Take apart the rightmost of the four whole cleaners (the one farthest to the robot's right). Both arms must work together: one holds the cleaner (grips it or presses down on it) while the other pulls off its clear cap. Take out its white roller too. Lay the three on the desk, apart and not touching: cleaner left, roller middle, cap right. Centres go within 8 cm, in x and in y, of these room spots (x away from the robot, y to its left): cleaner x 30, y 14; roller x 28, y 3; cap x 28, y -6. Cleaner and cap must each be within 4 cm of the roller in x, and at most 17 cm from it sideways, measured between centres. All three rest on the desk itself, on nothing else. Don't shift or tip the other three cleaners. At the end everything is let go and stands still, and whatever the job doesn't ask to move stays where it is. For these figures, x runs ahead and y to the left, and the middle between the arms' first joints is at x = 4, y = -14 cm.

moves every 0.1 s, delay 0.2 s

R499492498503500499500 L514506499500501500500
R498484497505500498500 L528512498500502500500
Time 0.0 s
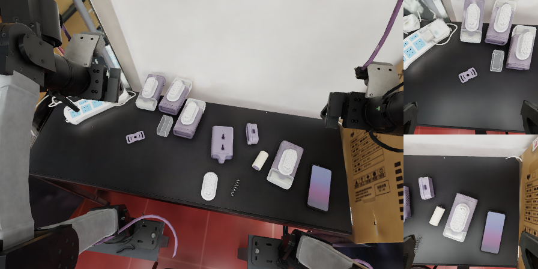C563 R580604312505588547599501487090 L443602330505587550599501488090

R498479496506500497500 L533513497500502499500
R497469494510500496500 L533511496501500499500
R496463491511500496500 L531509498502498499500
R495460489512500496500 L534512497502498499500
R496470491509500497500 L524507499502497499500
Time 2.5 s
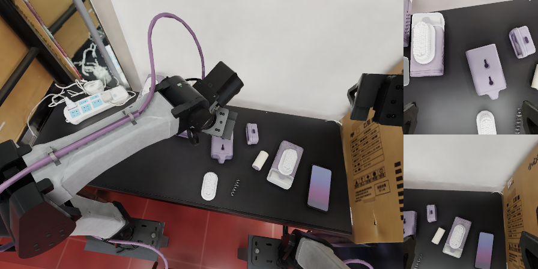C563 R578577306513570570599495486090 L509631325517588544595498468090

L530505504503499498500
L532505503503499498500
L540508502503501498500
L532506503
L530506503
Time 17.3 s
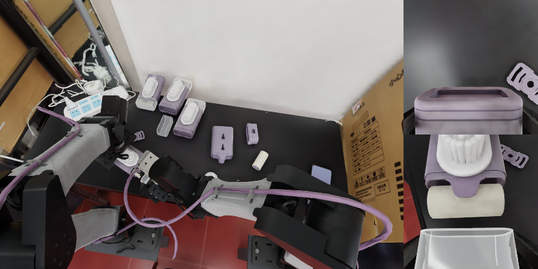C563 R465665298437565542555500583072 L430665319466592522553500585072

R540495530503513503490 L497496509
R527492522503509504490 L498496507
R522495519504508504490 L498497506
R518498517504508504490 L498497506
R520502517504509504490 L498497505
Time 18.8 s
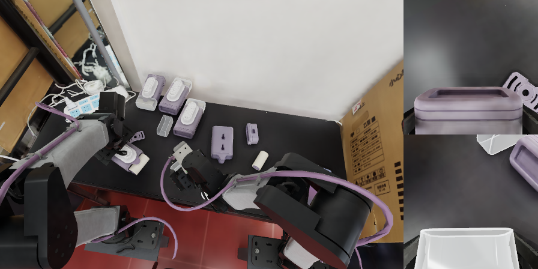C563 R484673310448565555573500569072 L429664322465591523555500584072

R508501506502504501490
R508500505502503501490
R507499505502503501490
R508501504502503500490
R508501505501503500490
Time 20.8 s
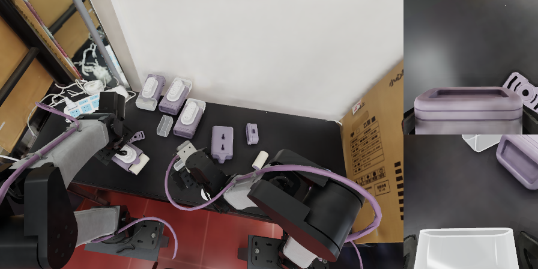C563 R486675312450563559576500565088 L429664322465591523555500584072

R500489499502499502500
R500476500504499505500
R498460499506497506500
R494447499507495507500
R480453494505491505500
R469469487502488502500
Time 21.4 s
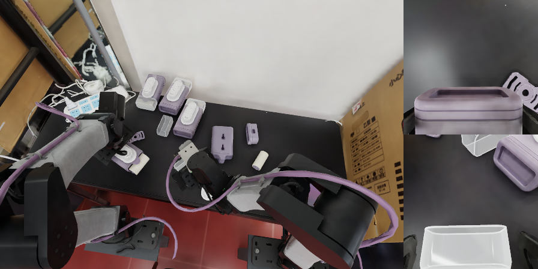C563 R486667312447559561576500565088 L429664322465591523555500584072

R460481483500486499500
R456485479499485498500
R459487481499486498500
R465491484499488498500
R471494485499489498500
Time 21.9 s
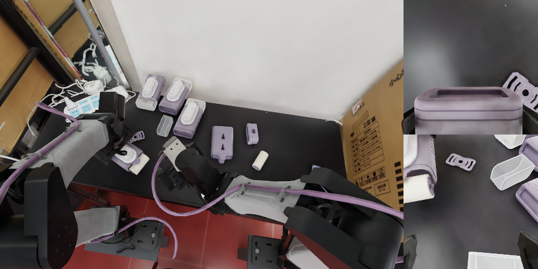C563 R474658308439557555567501574088 L429664322465591523555500584072

R478495488500491499500
R480493490501492499500
R482492492501493500500
R481491493501494500500
R482491493501494501500
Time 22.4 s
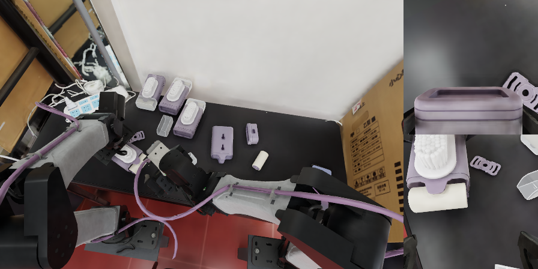C563 R467657304436560549561500579088 L429664322465591523555500584072

R483492493501494501500
R484492494501494501500
R484491494501494501500
R485491494501494501500
R488491495501495501500
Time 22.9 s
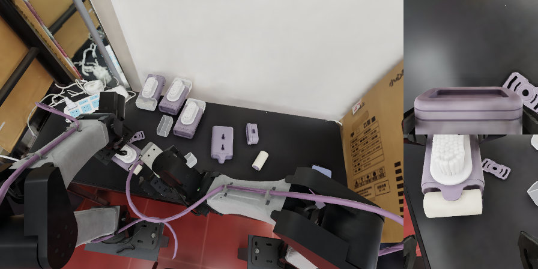C563 R463657302435560546558500581088 L429664322465591523555500584072

R490493496501496501500
R491493496501496501500
R491493497501496501500
R491492497502496502500
R492493498502497502500
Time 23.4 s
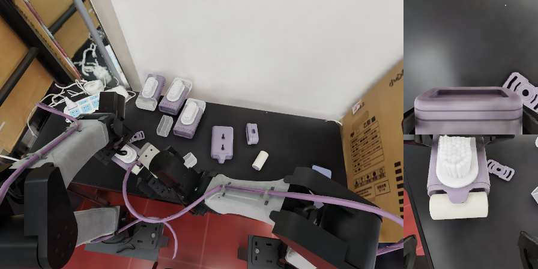C563 R462656301435561545557500582088 L429664322465591523555500584072

R495496498
R496496500
R498497501
R498497501
R499498501
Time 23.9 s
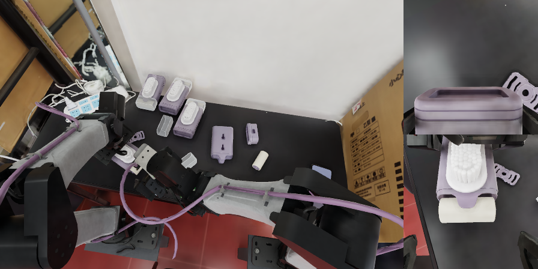C563 R461655301433560544555500584088 L429664322465591523555500584072

hold
hold
hold
hold
hold
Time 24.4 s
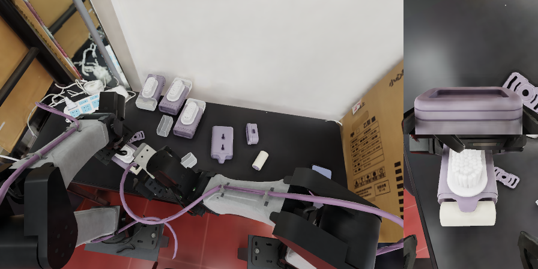C563 R460655301432559544555500584088 L429664322465591523555500584072

R495507504499500499500
R489514507498500498500
R485520510498500497500
R484520511498501497500
R486515510499501498495
R488511509499501499495
R494505506
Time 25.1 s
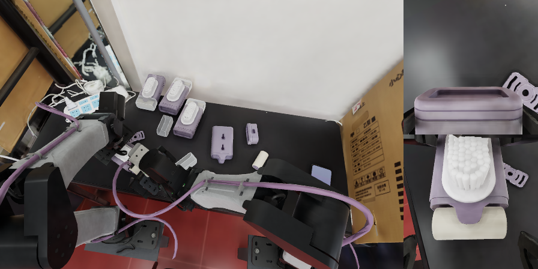C563 R454662304435563543554499584086 L429664322465591523555500584072

R498502503
R500500502500501500460
R501500502500501500460
R500500501500500500460
R500499501499500500460
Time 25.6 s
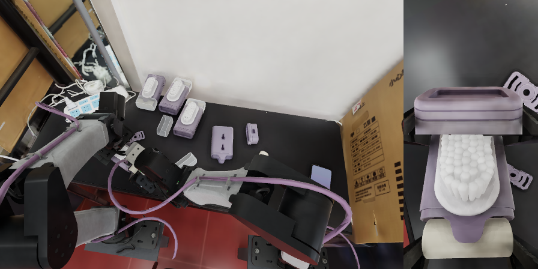C563 R453664305436563543555499583062 L429664321465591522555501583072

R500500501499500500460
R500500501499500500460
R506500496 L495500504
R512500492 L491500507
R519502493498501498490 L488505507
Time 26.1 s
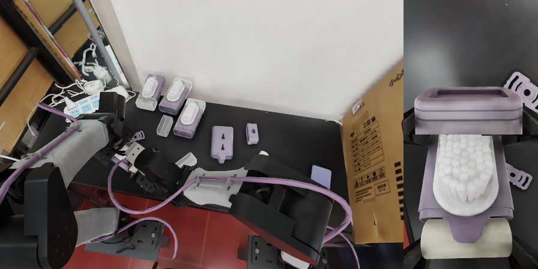C563 R453664305436563543555499583062 L429664321465591522555501583072

R526504496496502495490 L485509507
R532508506492505489490 L484516505503501502490
R534510516489508485490 L487524499501502502490
R528507516491507487490 L493524492499503502490
R521511513491506488490 L496521492498503501490
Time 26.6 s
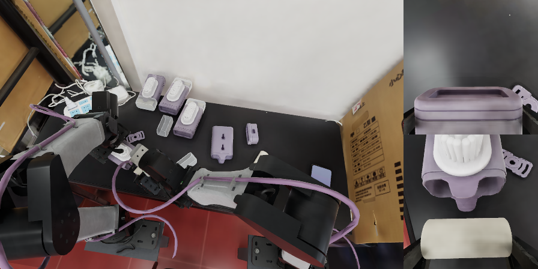C563 R459667306441570541557500582062 L425668324465591523553499585072

R518519506491504488490 L498515497
R517524505490503488490 L498514497
R518523504492503489490 L499514495
R516521502493503491490 L499513493
R512517500495502493490 L499512494
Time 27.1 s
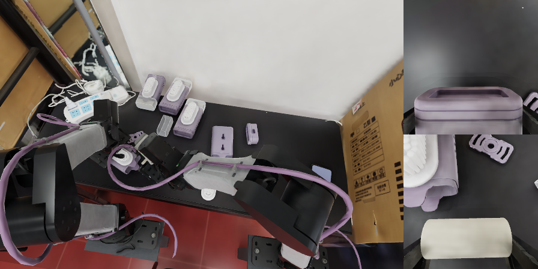C563 R462669311451578538561500579062 L424673323465591523554499584072

R508516501496501494490 L499511493
R508515502496501494490 L500511493
R508514502496501494490 L500511492
R509514502497502495490 L500512491
R509512501497501495490 L500511491
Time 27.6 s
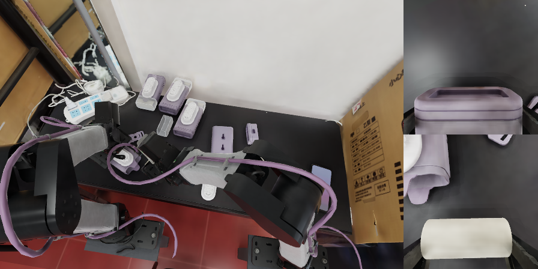C563 R463674312455582535561500579062 L423675323465590524554499584072

R510510500498501496490 L500509491
R509507501498501497490 L500507492
R509505501498501497490 L500506492
R508505501499501497490 L500506491497501500490
R508505500499501497490 L500507491497501500490
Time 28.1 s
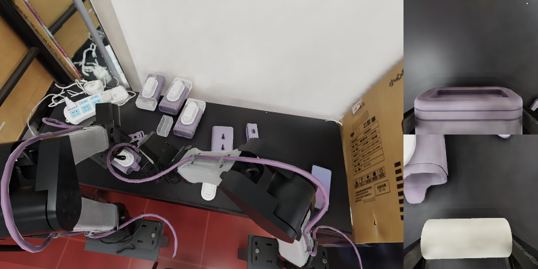C563 R463676312456583534561500579062 L423676323465590524554499584072

R507504500499501497490 L500506492
R506504500 L500504494
R505503500 L500504494
R502502500 L500503494
L500502496
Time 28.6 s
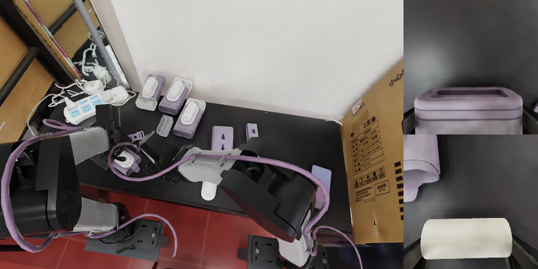C563 R465676312458585533562500579062 L423677323465590524555499584072

L501501497
L501501497
L500501497
L500501497
L501501498
L501501498
L500501498
hold
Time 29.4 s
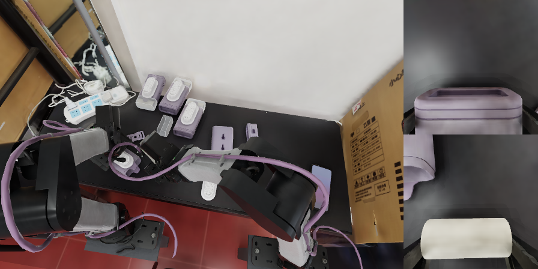C563 R465677312459585532562500579062 L423677322465591523555500583072

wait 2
R501505499499500499490
R503511498499500498490
R502510498
R501506498
R502506498499500499518 L500500500500500500519
R502506498499500499518 L500500500500500500519
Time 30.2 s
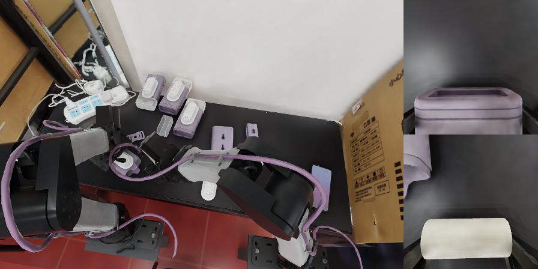C563 R465678312459585532562500579062 L423678321465591523555500583072

R502506498499500499516 L500500500500500500517
R501504498 L501500502
R501503498 L501500502
R501503498 L501500502
R502490498501500502500 L501489502506500500500
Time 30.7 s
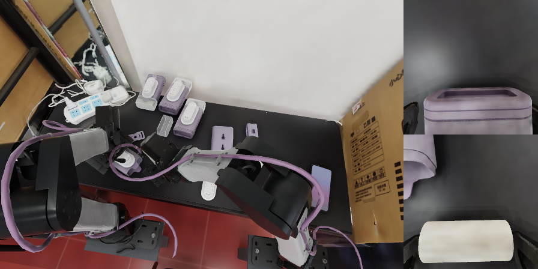C563 R465679312460586532562500579078 L423678321465591522555501584089

R501477498502500504500 L501479503512500501500
R503460498502501504500 L501466503514501501500
R503443498502501504500 L500455508514502502500
R514431494501503502506 L503446506507503502500
R524427490500504501506 L506441502500505502500
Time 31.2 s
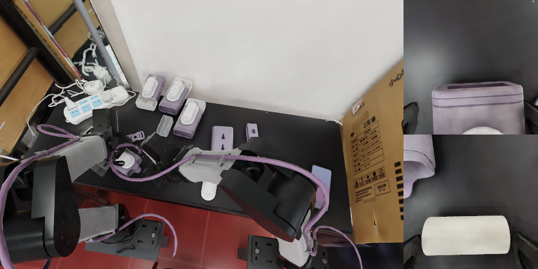C563 R466674311459585532562500579078 L423671320463588531555494583089

R537430486498505498507 L509436497496505502500
R545435484496506496505 L512437491494506503500
R544447485496506496505 L510449484492505503500
R540457486496505496500 L507459482492503503500
R527473489497503497500 L502474485495501503500
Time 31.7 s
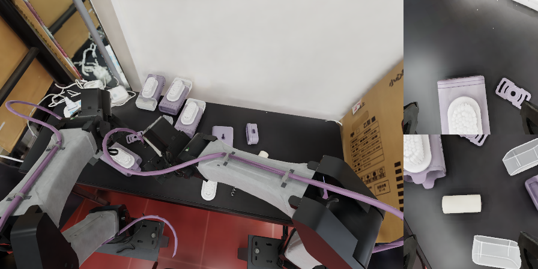C563 R476649308461586534565500576089 L427649321465588532561495579089

R517483493498502498500 L500482491498500502500
R508488496 L498487496
R505488499 L497486502504499502500
R503486501 L497485506505499502500
R501485502502502503500 L497485507506499502500
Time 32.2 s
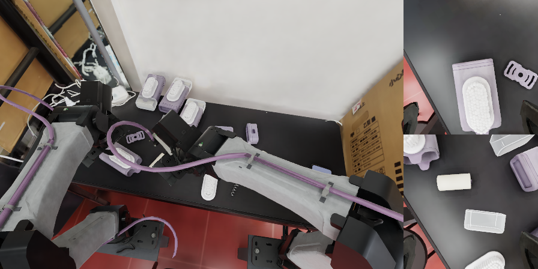C563 R483646305466589531566499575089 L429647316465591524563503578089

R501485502502502503500 L497486506506499502500
R500488502502501503500 L498491504504499502500
R500494501 L499496503
L500499502
R500502500
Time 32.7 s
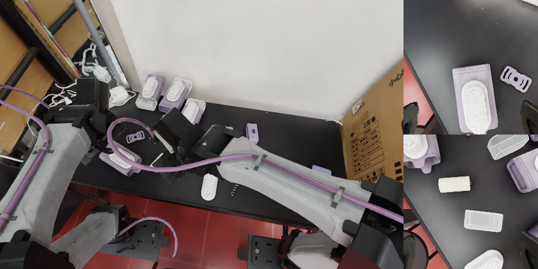C563 R483642305463587533567500575089 L428643317463589528562501578089

R500502500
R500502500
R500502500
hold
hold
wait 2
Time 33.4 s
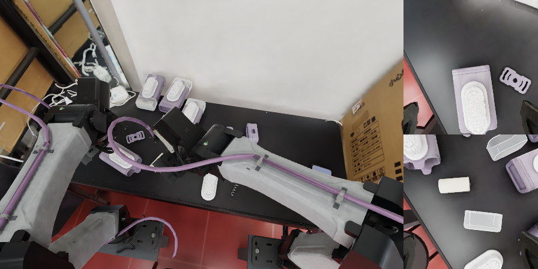C563 R483642305463587533567500574089 L428643317463589528562501579089

hold
hold
hold
hold
hold
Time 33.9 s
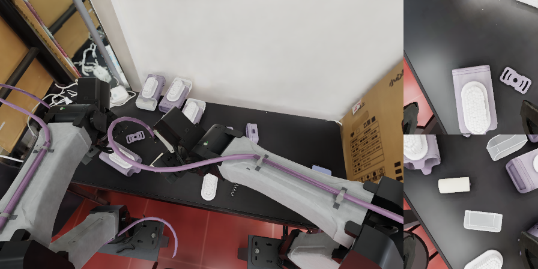C563 R483642305463587533567500574089 L428643317463589528562501579089

hold
hold
hold
hold
hold
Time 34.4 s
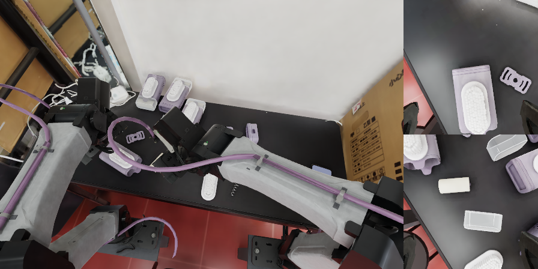C563 R483642305463587533567500574089 L428643317463589528562501579089

R500502500
R500502500
R501502500
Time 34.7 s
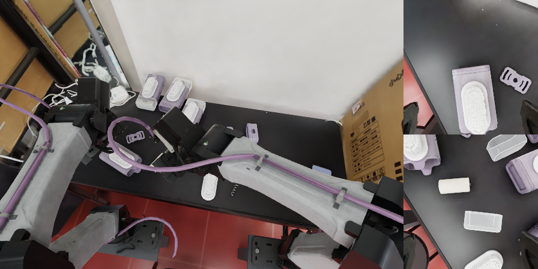C563 R483642305463587533567500574089 L428643317463589528562501579089

R501502500
R501502500
R500502499
R500502499
done
